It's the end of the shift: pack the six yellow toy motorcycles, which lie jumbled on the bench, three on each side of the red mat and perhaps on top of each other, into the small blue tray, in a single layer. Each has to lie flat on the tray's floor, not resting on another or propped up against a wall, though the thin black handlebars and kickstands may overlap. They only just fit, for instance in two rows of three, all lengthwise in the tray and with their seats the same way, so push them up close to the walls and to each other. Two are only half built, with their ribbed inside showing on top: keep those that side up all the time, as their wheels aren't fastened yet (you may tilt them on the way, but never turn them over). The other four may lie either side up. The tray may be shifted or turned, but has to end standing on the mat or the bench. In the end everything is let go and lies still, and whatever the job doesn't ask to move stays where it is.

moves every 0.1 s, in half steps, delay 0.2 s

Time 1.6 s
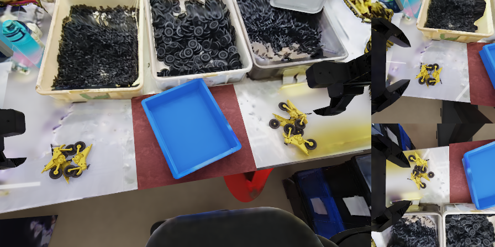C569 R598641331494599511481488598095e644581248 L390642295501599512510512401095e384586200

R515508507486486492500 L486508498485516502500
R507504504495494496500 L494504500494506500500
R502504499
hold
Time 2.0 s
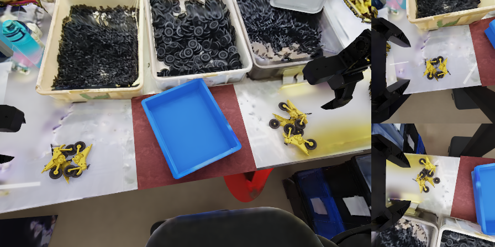C569 R601643333500600501469499595095e641577255 L386643295500600501497501400095e383582208

hold
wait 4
R500500500498492499469
R502500501498482501469
R504500501497462503474
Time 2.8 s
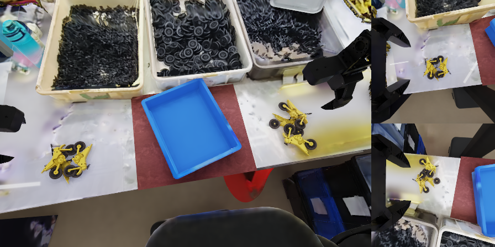C569 R601643333500600500466500594091e641577256 L386643295500600500497500400095e383582209

R504500501496446505487
R507500504495432509500
R509500505495422509500
R511500505497420510500
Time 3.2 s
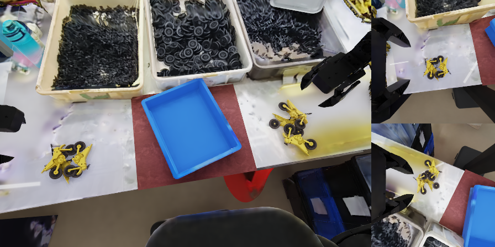C569 R601643332496600496432500573064e639575259 L386643295500600500497500400095e383582209

R509500505498418512500
R511514503498418514500
R511526505500418515500
R516542503500418515500
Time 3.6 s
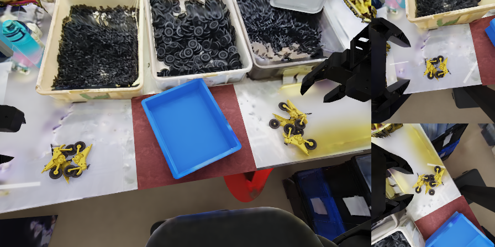C569 R602644332491599491403493522063e632572271 L386643295500600500497500400095e383582209

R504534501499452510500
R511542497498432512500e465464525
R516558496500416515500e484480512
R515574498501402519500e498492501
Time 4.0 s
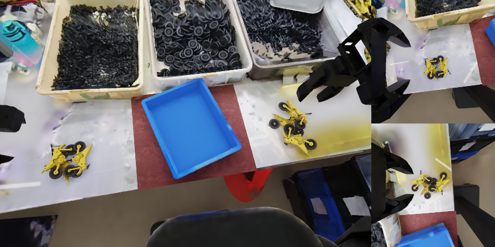C569 R602652333488599489401486490063e624570280 L386643295500600500497500400095e383582209

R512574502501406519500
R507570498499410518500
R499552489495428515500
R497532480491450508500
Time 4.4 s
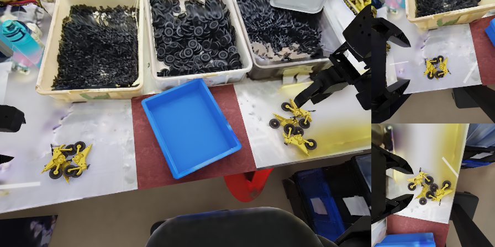C569 R604662335485598490410482461063e623570281 L386643295500600500497500400095e383582209

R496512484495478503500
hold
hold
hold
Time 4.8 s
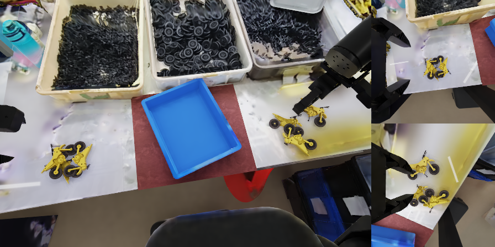C569 R604667333484597483421477443063e623570281 L386643295500600500497500400095e383582209

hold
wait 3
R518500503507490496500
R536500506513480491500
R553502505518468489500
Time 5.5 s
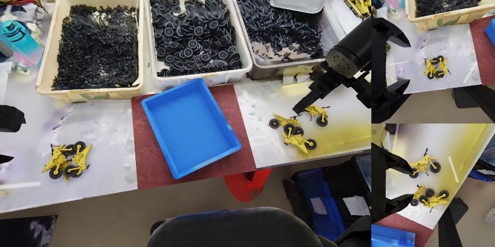C569 R606666334486598485423480440063e625570279 L386643295500600500497500400095e383582209

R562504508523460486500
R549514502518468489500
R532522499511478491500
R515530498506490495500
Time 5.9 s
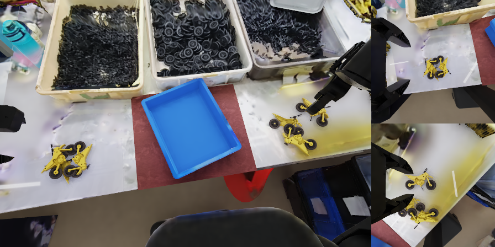C569 R618668336498600498439497421063e631570272 L386643295500600500497500400095e383582209

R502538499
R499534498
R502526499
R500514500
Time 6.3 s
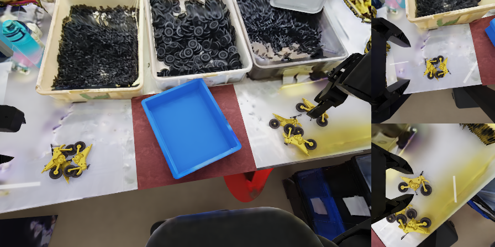C569 R620674335500600500442500418063e633572270 L386643295500600500497500400095e383582209

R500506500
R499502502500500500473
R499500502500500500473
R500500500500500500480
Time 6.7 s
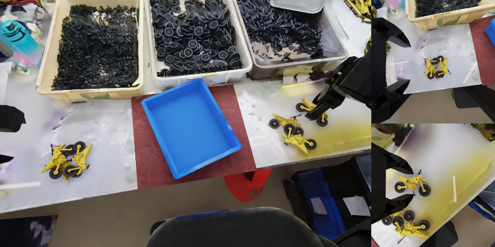C569 R620676336500600500442500418057e633573270 L386643295500600500497500400095e383582209

R500502500500500500486
R500500500500500500486
R500500500498500499486
hold
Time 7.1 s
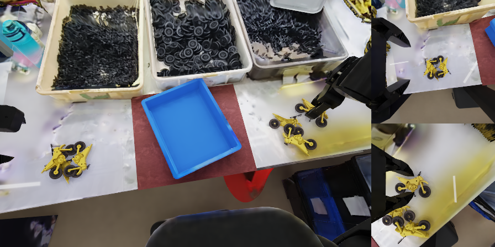C569 R619676336500600500442500418051e632573270 L386643295500600500497500400095e383582209

hold
hold
hold
R501484498 L502500501500508500468
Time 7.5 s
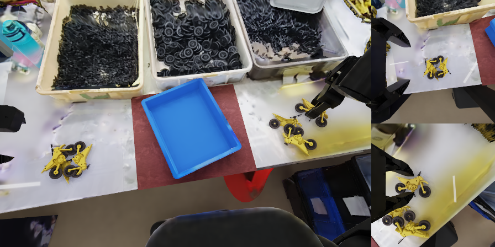C569 R619676336500600500442500418051e632572271 L386643295500600500497500400095e383582209

R501468498 L504500499499516502468
R499436504 L509500497496538505472
R499412504 L512500493494556507484
R486416504 L512498493491570508500
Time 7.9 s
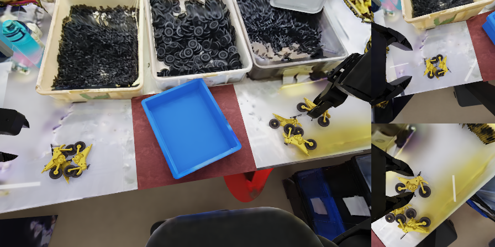C569 R620670335500600498442498419051e633570269 L388643295498600499481498402067e383582211

R475434499504502499490 L515498492489578507500
R441460487502506501490 L516500494488580507500
R410480481501510502490 L517502493486580504500
R382490475501510502490 L517520493484580504500
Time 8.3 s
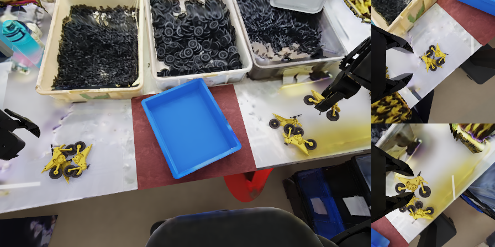C569 R614656333500600499439499421051e632566269 L392643293491599494431490429063e384579218

R365496468499512502490 L517536493484580504500
R360496466499512502490e447474551 L517556491480578503500
R361496469499514502490e442460547 L517566491479576502500e527498577
R360496466500518500490e436458546 L515568492483562501500e523512561
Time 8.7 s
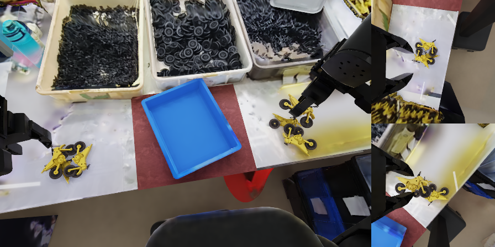C569 R588656326497600499432497426051e625564276 L396650291484598490403483483063e387577232

R354496465500520500490 L512564493485548500500
R358498464500518500490 L509548497492528500500
R369500465500514500490 L508532500496512499500
R371502464498514501490 L504514501
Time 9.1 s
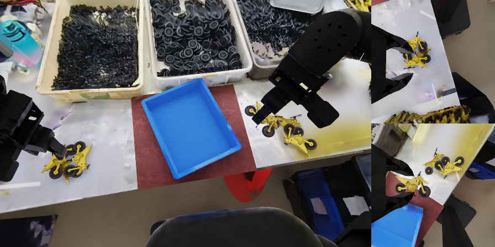C569 R557655319495600499422496437051e612557285 L398663290479597486404482520063e391579242

R369502463498512501490 L504502501
R391504467500510500490
R411502471500508500490
R445502481 Le502482501
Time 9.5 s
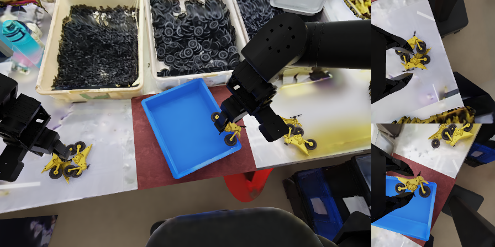C569 R531655312494600499416494446051e598553291 L398665290479597486404482522063e392581243

R470502489500502500490 Le502478501
R489500495 L497496503
R497500497
hold
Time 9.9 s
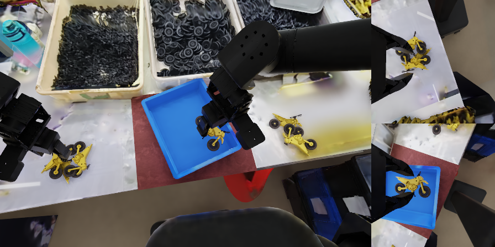C569 R523655310494600499414494449051e592552293 L398664290479597486404482523063e392579243

hold
hold
hold
hold
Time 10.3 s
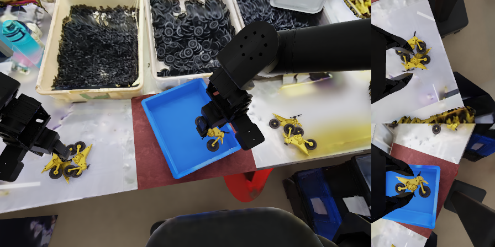C569 R523655310494600499414494449051e592552293 L399664290479597486404483522063e392579243

hold
hold
R499512498 L498508499503500505500
R497524495 L496514499505502510500
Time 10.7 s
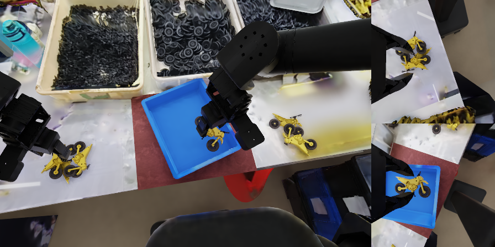C569 R523655310494600499414494449051e591552293 L399664290479597486404483522063e392579243

R496544493498498501490 L494526492506502508500
R498558493 L490534493505502506500
R501562496 L494530492e499498496
R501560498 L499520496e501490502
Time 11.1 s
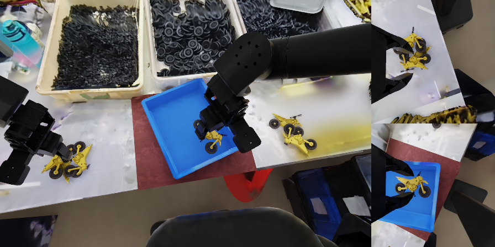C569 R522663309493600498415493448051e590556295 L397669290473596491406475523063e391579241

R502544501 L496506499499500502473
R502530499 L498502499499500502473
R501514502500500500514 L500500500500500500479
R501506502500500500505 L500500500500500500486
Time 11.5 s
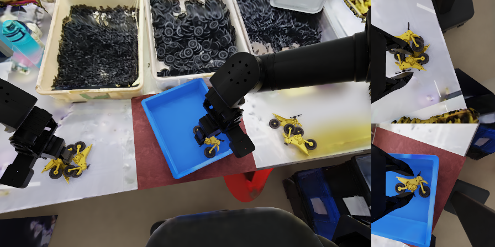C569 R522673308493600498415493448051e589561297 L397672289472596490406475523051e391579241

R501502504 L500500500500500500486
L500500500500500500486e500490500
Le500490500
hold
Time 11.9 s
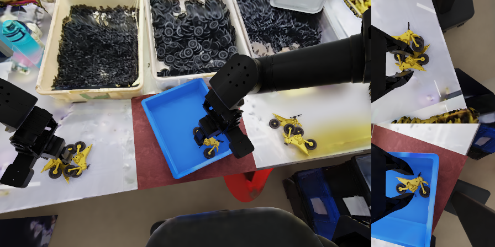C569 R522673308493600498415493448056e589562298 L397672289473596490406475523051e391579241

hold
hold
hold
hold
hold
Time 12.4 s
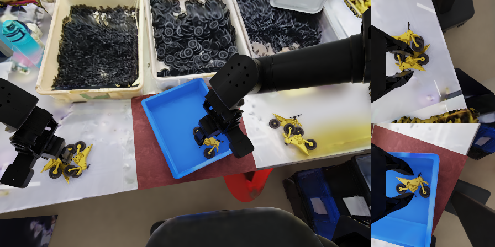C569 R522673308493600498415493448056e589562298 L397672289472596490406475523051e391578241

R500484500 L502486501
R502466501 L506472502
R501436502 L511446503
R501416502 L511426503
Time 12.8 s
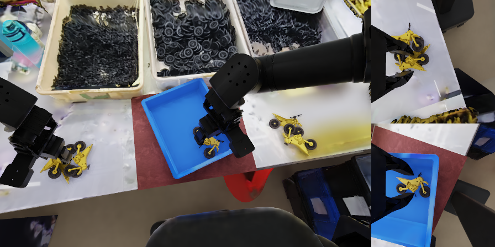C569 R522672308493600497415493448056e589561297 L397670289472596490406475523051e391577241

R511426503502498499500 L517434511502498499490e510446503
R525444501504496499500 L523450513502494499490e513448506
R560468495505490497508 L551468524505488497490
R592486494507486496508 L580486534507480496490
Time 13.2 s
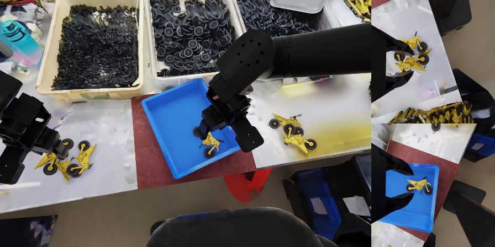C569 R525657309494600498416494447056e595553292 L402657291474596490405476521051e393568243

R620496490508482494506 L606496542509476492490
R636496486509478492500 L621500549509472490490
R642496486509478490500 L629500551509470492490
R639496487509478490500 L629502549507470492490
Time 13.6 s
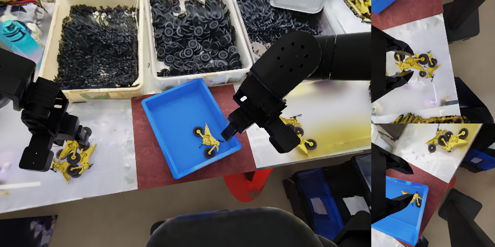C569 R546656308498600504422501437063e608553285 L420655299480598493402480504051e398563248

R638502487507478492500 L632502548507472490490
R638508487507478492500 L633500550507472490490
R625524487507480492500 L635500551505470489490
R612536490506482493500 L633502550505470489490
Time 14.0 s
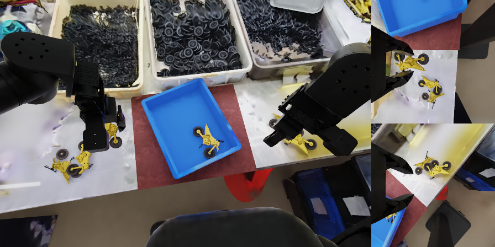C569 R581657306506599511437513424063e630562269 L451655311490599495403489477051e409560260

R578538490504488495500 L629502551505470489490
R547538489502492499500 L629500551503472489490
R521524494 L603500541503478490490
R502510488 L578500532502482492490
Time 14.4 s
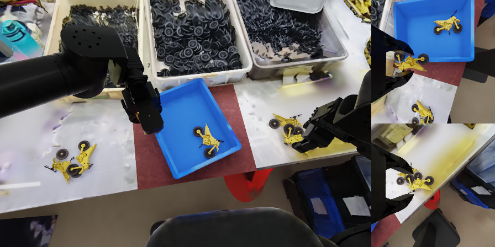C569 R599664306509598517445519418063e640574257 L479655322498600497410497456051e421561270

R497502497 L542500519502488494490
Re498490501 L520498510
Re498490501 L505500504
L504500501
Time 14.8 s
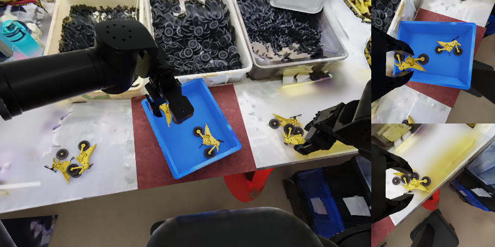C569 R600666304509598516446518418063e642576254 L489655326502600499414501448051e428562274

hold
hold
hold
hold
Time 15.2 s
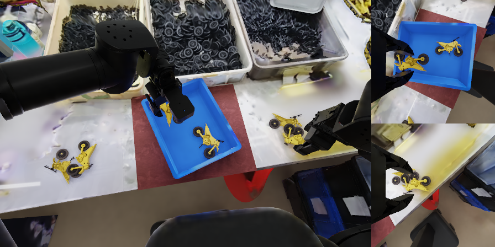C569 R600666304509598516446518418063e642575254 L489655326502600499414501448051e428562274

hold
hold
R502508501 L502512501
R504518501499502502500 L502524501499498498490
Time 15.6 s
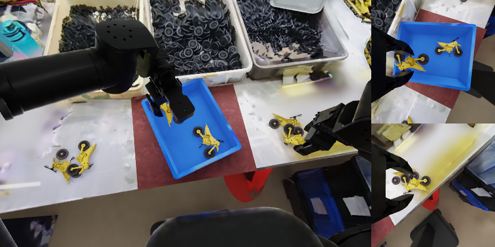C569 R600666305509598516446518418063e642576254 L489655326502600499414501448051e428563274

R506534502 L499544498
R508544502 L496560499501496498490
R507536498 L497566495
R505522497 L496564493
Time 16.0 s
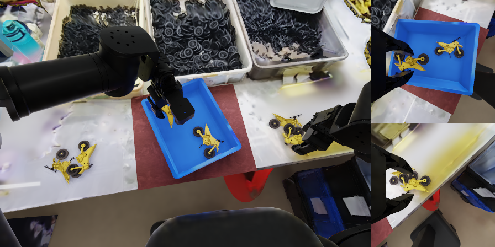C569 R600672306507598516445518418063e642576254 L490662327505600499416504446051e429566276

R504512501500502500473 L497548495
R504506501500502500473 L496532499
R504502499500500500480 L498514501499500502514
R504502499500500500487 L496508499499500502505e496516501
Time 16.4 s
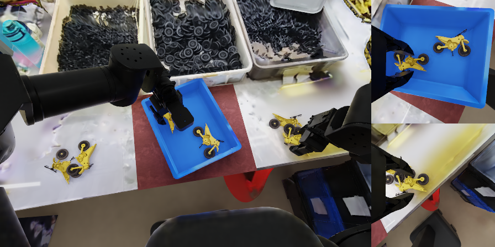C569 R600674306507598516445517418051e641577255 L490672326505600499416504446051e429571277

R504502499500500500487e499492502 L496504501e492514500
R504502499498500499487e499490502
R504502499
hold
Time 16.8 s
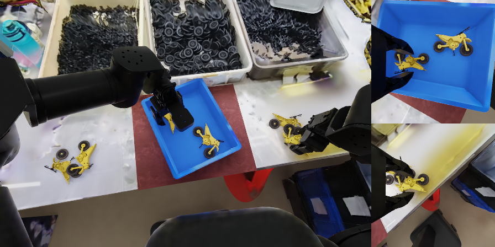C569 R600674306507598516445517418051e642576255 L490673326504600499416503446056e429573277

hold
hold
R501486498 L498484499
R499472496 L498468499
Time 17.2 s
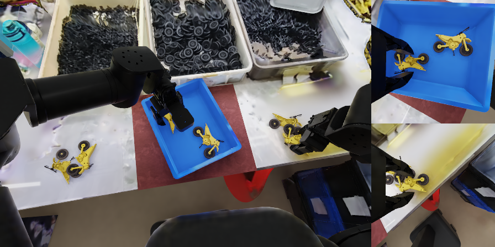C569 R600674306507599516445517418051e642576255 L490673326504600499416503446056e429572277

R494440498 L502438501
R492414498 L502420501
R481420509503502503490 L492428498501504498500
R471436514 L482448490500506500500
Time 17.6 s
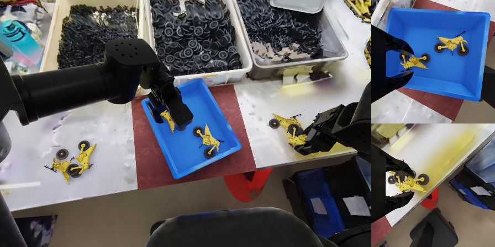C569 R601664303508599514445516418051e641574255 L489662326504600498416502446056e426568275

R444460527502506501490 L450472472499512502507
R414480535499510502490e431382576 L423486458499520504507
R395496537496514501490e401384594 L391498445498524506506
R384500540496518501490 L379500437496526507500
